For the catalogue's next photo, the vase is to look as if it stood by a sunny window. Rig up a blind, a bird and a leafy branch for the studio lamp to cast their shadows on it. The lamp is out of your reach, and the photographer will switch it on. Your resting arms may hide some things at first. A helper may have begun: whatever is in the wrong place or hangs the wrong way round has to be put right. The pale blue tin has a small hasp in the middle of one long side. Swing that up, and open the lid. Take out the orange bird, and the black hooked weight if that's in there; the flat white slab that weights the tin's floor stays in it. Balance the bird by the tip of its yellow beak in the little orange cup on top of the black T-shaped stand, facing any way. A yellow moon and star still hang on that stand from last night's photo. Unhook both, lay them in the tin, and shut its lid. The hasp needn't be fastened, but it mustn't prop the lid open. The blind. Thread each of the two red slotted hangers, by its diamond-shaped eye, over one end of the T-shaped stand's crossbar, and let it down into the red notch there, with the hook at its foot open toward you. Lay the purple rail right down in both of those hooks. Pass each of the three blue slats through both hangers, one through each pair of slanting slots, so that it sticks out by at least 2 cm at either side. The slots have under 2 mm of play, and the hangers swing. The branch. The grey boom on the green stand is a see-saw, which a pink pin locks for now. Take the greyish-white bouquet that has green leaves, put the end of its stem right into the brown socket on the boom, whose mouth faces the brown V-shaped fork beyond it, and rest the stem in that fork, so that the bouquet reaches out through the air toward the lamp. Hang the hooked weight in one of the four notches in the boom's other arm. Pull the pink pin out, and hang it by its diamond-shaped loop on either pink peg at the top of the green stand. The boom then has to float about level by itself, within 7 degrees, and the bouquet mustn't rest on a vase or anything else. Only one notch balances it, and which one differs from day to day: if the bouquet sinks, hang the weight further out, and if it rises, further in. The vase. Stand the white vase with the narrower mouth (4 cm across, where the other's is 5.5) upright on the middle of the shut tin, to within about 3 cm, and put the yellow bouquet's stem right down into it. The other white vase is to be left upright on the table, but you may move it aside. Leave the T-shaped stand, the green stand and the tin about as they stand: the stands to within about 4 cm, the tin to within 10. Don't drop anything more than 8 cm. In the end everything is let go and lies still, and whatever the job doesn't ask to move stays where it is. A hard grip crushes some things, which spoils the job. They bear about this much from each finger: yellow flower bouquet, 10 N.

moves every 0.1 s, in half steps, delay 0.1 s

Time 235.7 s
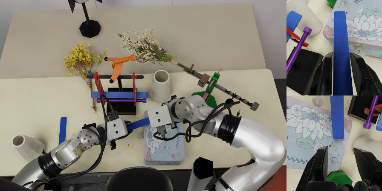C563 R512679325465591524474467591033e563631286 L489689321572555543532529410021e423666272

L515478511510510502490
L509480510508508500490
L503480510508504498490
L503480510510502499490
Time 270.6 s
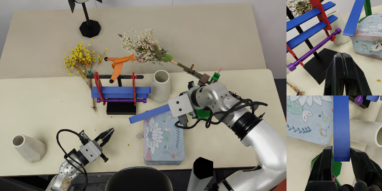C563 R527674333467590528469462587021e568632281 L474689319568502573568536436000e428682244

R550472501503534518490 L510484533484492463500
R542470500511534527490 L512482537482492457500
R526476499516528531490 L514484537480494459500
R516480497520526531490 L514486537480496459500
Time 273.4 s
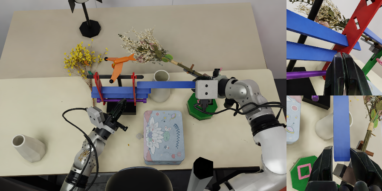C563 R536667346442567546501444583021e570636280 L483679341553482583569452445000e442693261

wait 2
L498508504493492512500
L496518508487484521500
L496522508485478529500
L494522508484476531500
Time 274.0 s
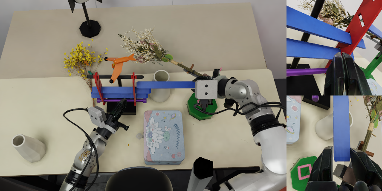C563 R536667346442567546501444583021e570636280 L482681341549490586575454452000e442693261

L490522505486474533500
L488522505486474533500
L488520503486474533500
L488520503486474533500
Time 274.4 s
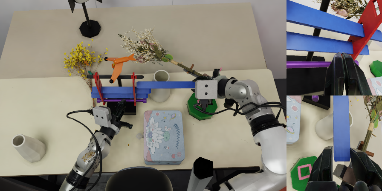C563 R536667346442567546501444583021e570636280 L481684342536506593588465468000e442692263

L486518501488474535500
L484518501490474536500
L484516499490474536500
L482516497490472536500
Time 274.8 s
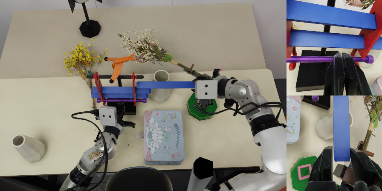C563 R536667346442567546501444583021e570636280 L479687343519519596597482484000e443692266

L484518507492476532500
L483520519495478526500
L486522535497486516500
L490522542498492510500
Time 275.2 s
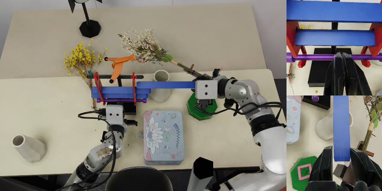C563 R536667346442567546501444583021e570636280 L478689344504525597600497497000e447692270

L490516532500496506500
L493510516
L494504506
L496508502
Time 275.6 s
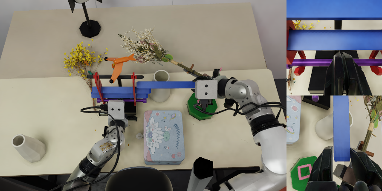C563 R536667346442567546501444583021e570636280 L477692349501526596600500498000e448691273

L496518498
R494500500 L494516498
R488500501502500502490 L494508500
R484500501 L496508500
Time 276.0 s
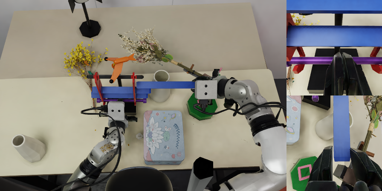C563 R535667346442567546501444583021e570636280 L477693348501525597600500499000e448691272

R482498501 L494508500
R488500499 L494508500
R488498501 L494508500
R486496501 L496508500
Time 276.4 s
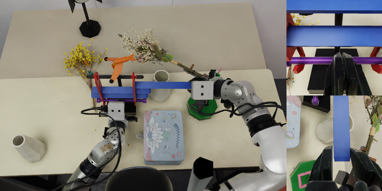C563 R533667346441566546502444583021e570636280 L477693348501524597600500499000e448691272

R488496501 L498508500
R492496502 L498508498
R496496502 L498506498
R498496500 L500506498
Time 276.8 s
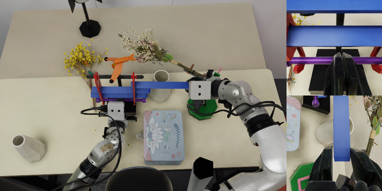C563 R531667346441566546502444583021e570636280 L477693349500524597600500499000e448691272

R500496500 L500506498
R500496500 L500506498
L500504498
L500504498
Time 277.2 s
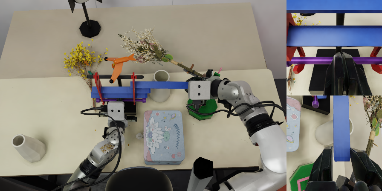C563 R531667346441566546502444583021e570636280 L477693349500524597600500499000e448691272

L500504498
L500504500
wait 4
R480500501
R460500502
R446502501
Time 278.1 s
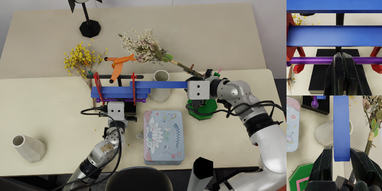C563 R529667346441566547501443582021e570636281 L477693349501524597600500499000e448692272

R442502501
R442502501
R440502501
R446502501
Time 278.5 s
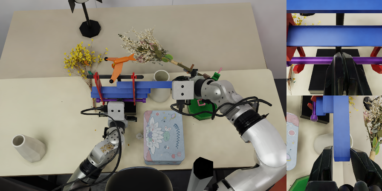C563 R519667346441566547500442582021e567635284 L477693349501524597600500499000e448692272

R452502500
R470500498
R474500499
R472500499
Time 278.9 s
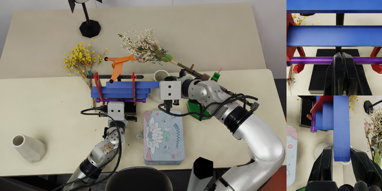C563 R512667346442566547501443582021e564634287 L477693349501524597600500499000e448692272

R474500501
R478500499
R480498499
R482498499
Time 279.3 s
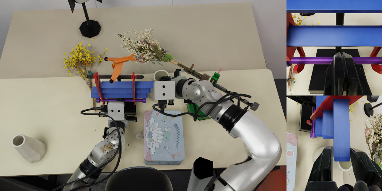C563 R508667346442566547501443582021e563634288 L477693349501524597600500499000e448692272

R482500499
R480500499
R480500499
R486500499
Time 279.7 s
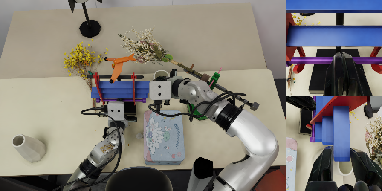C563 R505667346442566547501443582021e561634290 L477693349501524597600500499000e448692272

R492500500
R496500500
R496500500
R496500500
R496500500
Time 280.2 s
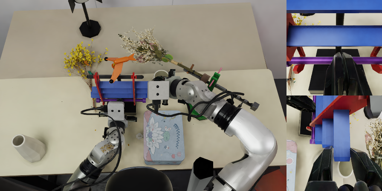C563 R504667346442566547501443582021e561634290 L477693349501524597600500499000e448692272

hold
hold
hold
R490498499
R480498499
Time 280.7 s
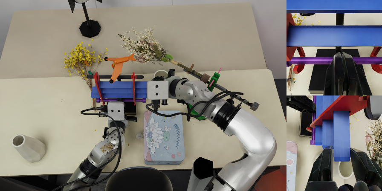C563 R504667346442566547501443582021e560634291 L477693349501524597600500499000e448692272

R476498501
R478498501
R482498501
R484500499
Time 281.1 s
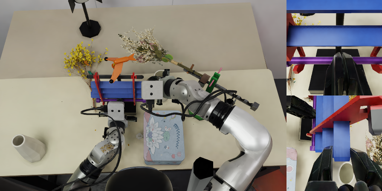C563 R500667346442566547501443582021e558633292 L477693349501524597600500499000e448692272

R484500499
R484498501
R488498501
R494498500
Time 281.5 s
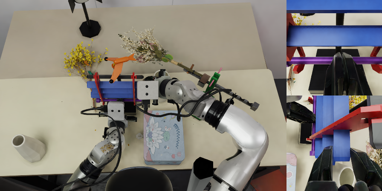C563 R497667346442566547501443582021e557633293 L477693349501524597600500499000e448692272

hold
hold
hold
R500498500500502500514
R500500500500500500513
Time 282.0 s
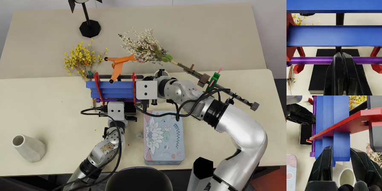C563 R497667346442567547501443582022e556633294 L477693349501524597600500499000e448692272

R500500500500500502510
hold
hold
hold
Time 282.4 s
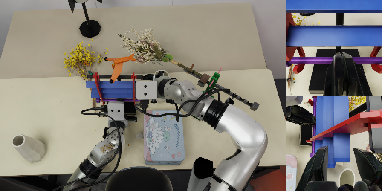C563 R496667346441566546501443582033e556633294 L477693349501524597600500499000e448692272

hold
hold
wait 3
R521482487504500500500 L499490490
R539464474508500498500 L499478478
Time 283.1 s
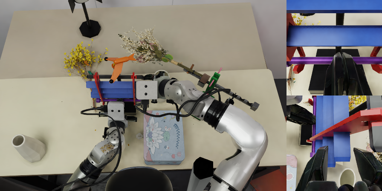C563 R497667346441566547502443582033e557633293 L477693348500524597600501499000e447692271

R543472478522496499500 L484476455494502498500
R533490488532492498500 L469476442494504496500
R518504497526492497500 L474478459498504496500
R516508499524496495493 L465484470498504494540
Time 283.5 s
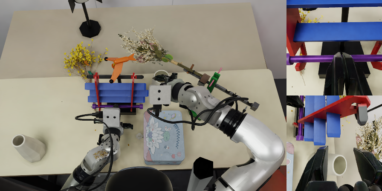C563 R505662344441559555503433574033e564633286 L473693340501531595600502498000e444692267

R518508501526496497493 L447474479505504488540
R526510501528498495500 L433474477505504486540
R524508499530496496500 L435466475513496485540
R526508499530496496500 L435460473519490485531
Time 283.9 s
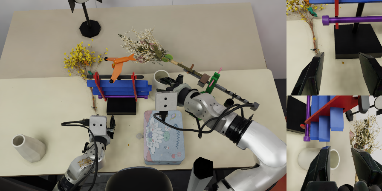C563 R509663344441550563502422563027e568634283 L463697333504538592600501496053e436689257

R526508499528496495500 L433458471525486485515
R526508497528496495500 L431452473529480489500
R526508495530498496500 L429450472530476496500
R528508495530498498500 L431450471532476498500
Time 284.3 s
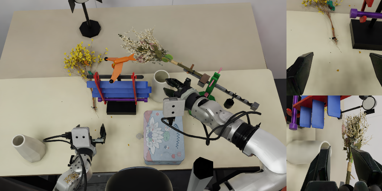C563 R515663345441538571501412548027e571636279 L451698325497536593600494505076e433686243

R528508493530498496500 L432452467530474500500
R532508492530498496500 L432452467530472502500
R530508494528498495500 L437452469528474503500
R530508492526496495500 L438454467528472505500
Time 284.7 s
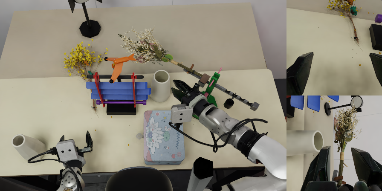C563 R521664344441524577500405530027e573637276 L439697317482529594597492521076e435683230

R536508492528498493500 L436456463528472507500
R536510492526500493500 L438458463526474507500
R535510490526498493500 L434462463525476511500
R537510488526498495500 L430462462525478513500
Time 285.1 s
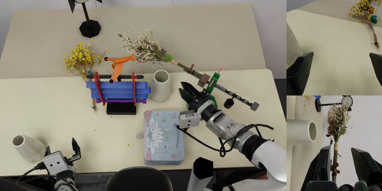C563 R527664343441511580498401513027e574638273 L428695309466521592593492536076e439681222

R541510488528498493500 L428462462523478517500e513482475
R541510486528498493500 L424462468523484521500e505486484
R545510484528498495500 L421462472523488523500
R545512482526498495500 L417464474523490523500
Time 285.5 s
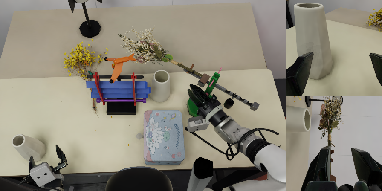C563 R534664341441497580497400494027e575640272 L416694302454512588588496547076e442679217

R557518479526496499500 L445466483519494519500
R567524475528494501500 L472470493515496511500
R563526479522496501500 L492470500512498507500
R555540483510496506500 L498470502510500506500
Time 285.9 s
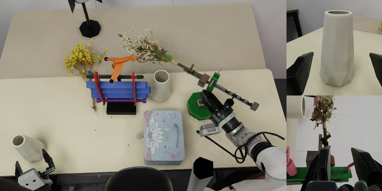C563 R543666338439482577499403476027e575643273 L408693298450505587587499550076e443679217

R545552488497496512500 L498470504510500506500
R541558490491496512500 L498472504510500506500
R538548492492498510500 L498478502508500506500
R526532493494500504500 L500484502506502504500
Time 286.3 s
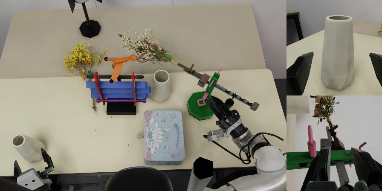C563 R550673337439476575507404475027e574650277 L407691298450502586587499550076e442679217

R516530495492500504500 L500492502
R510532495490498505500
R508536494488498507500e498530498
R510532495488498505500e500526494
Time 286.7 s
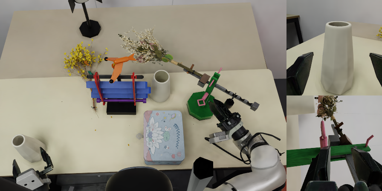C563 R552678337439475575513403478027e572654279 L407690299450499587587500550076e442679217

R506522496492498504500
R502518500492498502500
R506524496492498502500
R506526496490498503500
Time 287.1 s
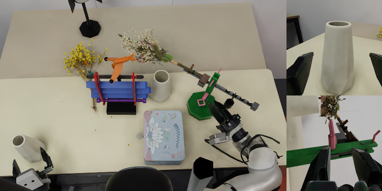C563 R553681337439475575517403482027e572658279 L407690299450499587587500550076e442679217

R506522494492498502500
R506516494494500498500
R504514494494500496500
R502514494494500496500
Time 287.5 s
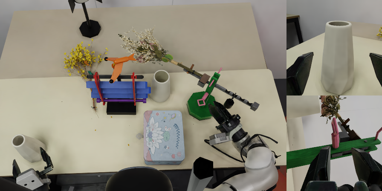C563 R553682337439475575520403484027e571660279 L407690299450499587587500550076e442679217

R502514494494500496500
R502514492494500496500
R502510494
R502506496
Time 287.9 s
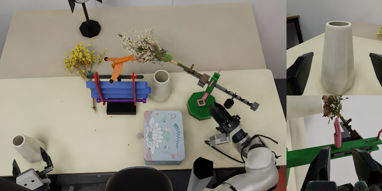C563 R553683336439477576519403485027e571660279 L407690299450499587587500550076e442679217

R500504498
hold
hold
hold
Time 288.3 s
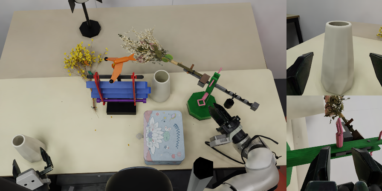C563 R553683336439478576518403486027e571660279 L407690299450499587587500550076e442679217

hold
R491498512502500498500
R483494521502500494500
R479490527502500494500
R483486527
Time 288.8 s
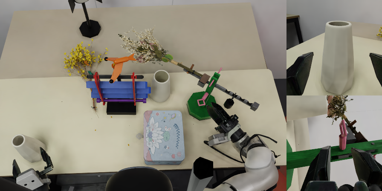C563 R551684337437480576515402487027e571660280 L407690299450499587587500550076e442679217

R487486523504500500500
R487486521
R489486519
R489486519504502500500
